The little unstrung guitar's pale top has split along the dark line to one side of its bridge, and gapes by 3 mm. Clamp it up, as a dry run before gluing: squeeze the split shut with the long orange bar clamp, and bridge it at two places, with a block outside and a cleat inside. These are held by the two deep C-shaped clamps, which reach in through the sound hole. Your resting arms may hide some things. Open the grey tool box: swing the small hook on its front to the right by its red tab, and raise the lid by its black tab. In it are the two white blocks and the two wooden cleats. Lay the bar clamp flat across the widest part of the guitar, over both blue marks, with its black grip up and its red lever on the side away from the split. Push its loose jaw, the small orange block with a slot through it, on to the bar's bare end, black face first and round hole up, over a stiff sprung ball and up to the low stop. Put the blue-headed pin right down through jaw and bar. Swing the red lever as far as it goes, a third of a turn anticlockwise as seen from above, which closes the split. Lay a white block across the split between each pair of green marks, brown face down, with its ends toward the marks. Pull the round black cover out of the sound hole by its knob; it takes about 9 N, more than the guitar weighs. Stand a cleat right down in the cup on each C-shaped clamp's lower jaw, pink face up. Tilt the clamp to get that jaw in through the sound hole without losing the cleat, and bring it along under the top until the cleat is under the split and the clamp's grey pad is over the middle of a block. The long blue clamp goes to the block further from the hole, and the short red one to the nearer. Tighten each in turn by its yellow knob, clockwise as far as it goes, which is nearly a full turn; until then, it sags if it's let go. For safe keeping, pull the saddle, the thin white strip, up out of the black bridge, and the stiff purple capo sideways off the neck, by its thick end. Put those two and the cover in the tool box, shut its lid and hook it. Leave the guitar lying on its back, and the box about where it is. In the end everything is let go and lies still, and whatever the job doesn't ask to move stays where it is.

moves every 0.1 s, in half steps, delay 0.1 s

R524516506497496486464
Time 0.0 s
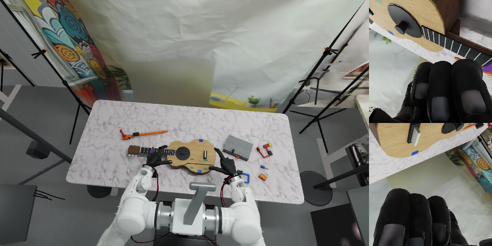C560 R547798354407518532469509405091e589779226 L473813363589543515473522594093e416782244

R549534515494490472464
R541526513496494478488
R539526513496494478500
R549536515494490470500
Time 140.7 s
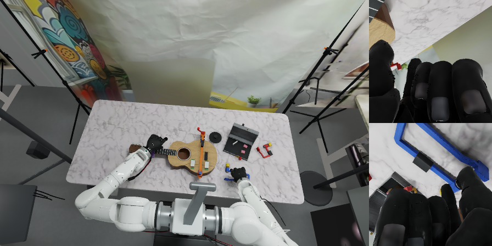C560 R584835339469595503482497402019e615761232 L465814389543588518531467589035e390761286

R502520500
R502516502
R502516500
R502516500
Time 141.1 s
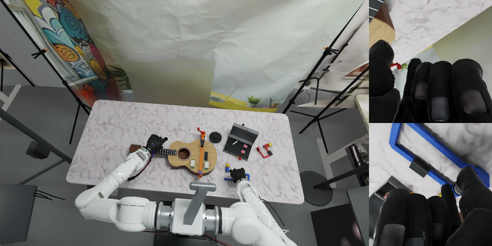C560 R584839339469595502482497402019e614763233 L465814389543588518531467589035e390761286

R502516500
R504510502
R502504502
R502502500
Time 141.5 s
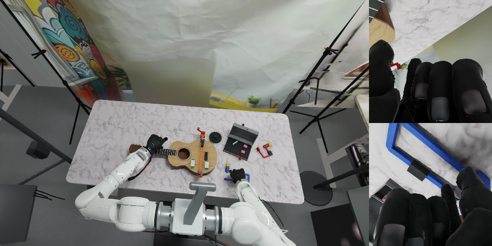C560 R584841339469595502482497402019e613764233 L465814389543588518531467589035e390761286

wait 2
R502518500
R502532500
R502534498
R502526500
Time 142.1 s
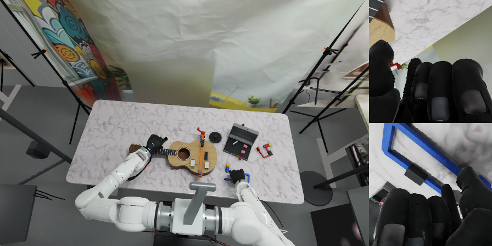C560 R584845339469595503482497402019e612766234 L465814389543588518531467589035e390761286

R500520500
R500518500
R500516500
R500514500
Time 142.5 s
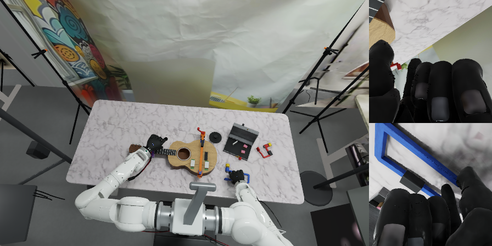C560 R585849339469595503482497402019e611767234 L465814389543588518531467589035e390761286

R500514500
R500514500
R500510500
R500504500
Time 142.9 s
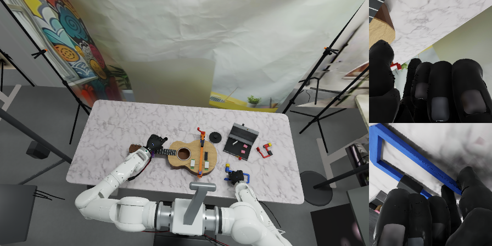C560 R585851339469595503481497402019e610769235 L465814389543588518531467589035e390761286

hold
hold
R500500500500500500479
R500500500500500500479
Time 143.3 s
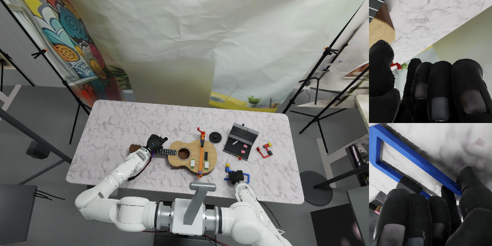C560 R585852339469595503482497402012e610769235 L465814389543588518531467589035e390761286

hold
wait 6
R500480500
R500460500
R498448502
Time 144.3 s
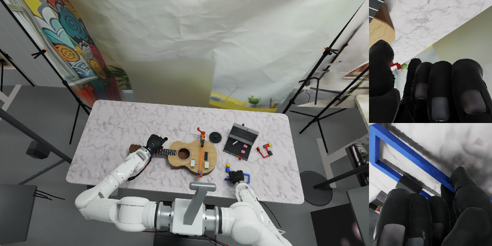C560 R585850339469595502481496402006e611768234 L465814389543588518531467589035e390761286

R498448502
R498468500
R498488500
hold
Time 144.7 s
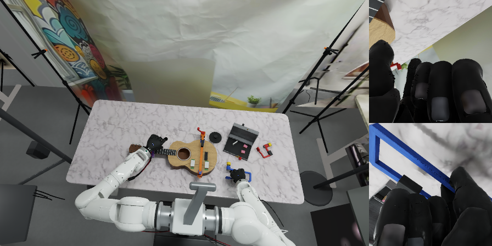C560 R585842339469595503482497402006e613764233 L465814389543588518531467589035e389761285

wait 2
R490490501508490495498 L508492471510508503500
R480480501514480493498 L516484443518516505500
R478482500512482495498 L514490443514516503500
R478484500512480495498 L516490443514516501500
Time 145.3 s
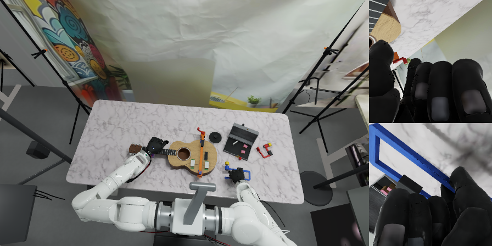C560 R583840340471596506489503401006e614762233 L467811383543587523537460584035e387757283

R476480502516476493498 L518486437518518503500
R478484500512480493498 L514492445514516503500
R478484500512482493498 L514490445514516503500
R474480502514478493498 L518486437518518505500
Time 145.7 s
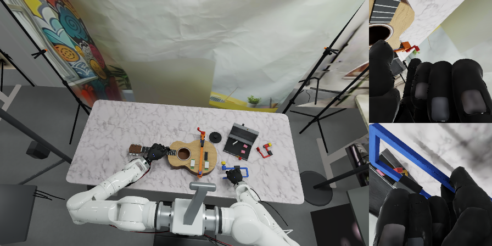C560 R579836340475596512504513401006e616759233 L470808372545585529547451573035e384752280

R478484500512480495498 L516490443514516503500
R478482500512480493498 L516490445514516503500
R474480500515476491498 L518484439520520505500
R478484502512482495498 L515488451514516503500
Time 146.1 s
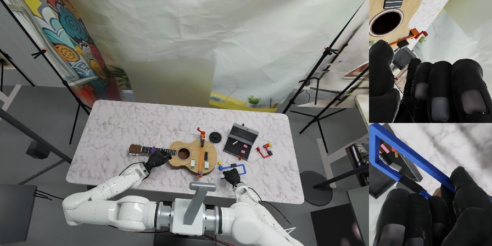C560 R575833340478596516518520404006e618756233 L473805362546582534556444561035e382747279

R478484500512480495498 L517488455514516503500
R472476500517472491498 L523482448522522504500
R470474500519470491498 L525480448522524504500
R468474502519472491498 L525480454522524504500
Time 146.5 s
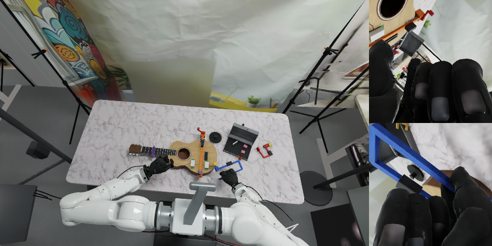C560 R570828341480595524536529411006e621753235 L477802352549578539565438544035e381743278

R470474502519472491498 L525478456524524504500
R468474502519470491498 L525478458526524504500
R470474502519470491498 L525476460526524504500
R470474502517472491498 L525476460524524502500
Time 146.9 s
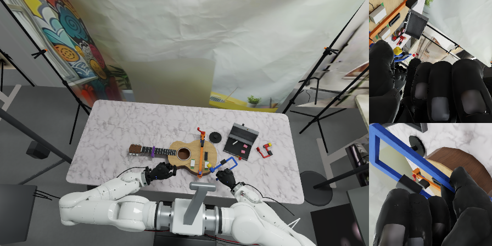C560 R562822341480592534558539429006e624750239 L483797341554572544574434516035e381741278

R472476504519472489498 L525476460524526502500
R470474504519470491498 L525476462526524504500
R472474504519470491498 L528474468526524504500
R472474504519470489498 L528474472524524504500
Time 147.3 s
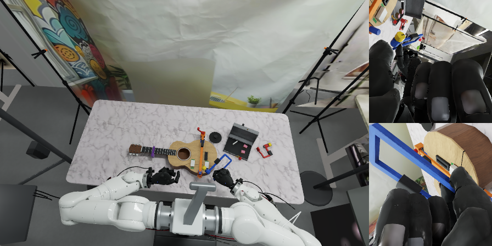C560 R556817342479588541573543446006e626748242 L488793334560566546576436493035e381741279

R472474504519472491498 L529474484526524504500
R470474504519472491498 L529472490526526502500e508536499
R472476504519470489498 L530472498526524502500e512544503
R472474504519470489498 L528474504526522502500
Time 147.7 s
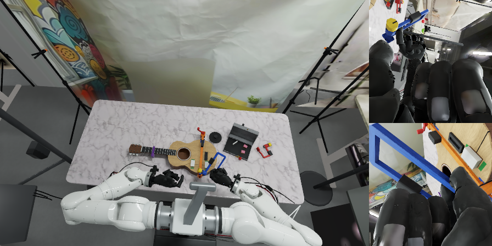C560 R549810342475583550586543473006e627748247 L494788328567558545574443464035e382745280

R472474504519472491498 L528474504526524504500
R470474504519472491498 L530474504526524504500
R472476506519470491498 L530474504528524502500
R472474506519470491498 L528474504528524502500
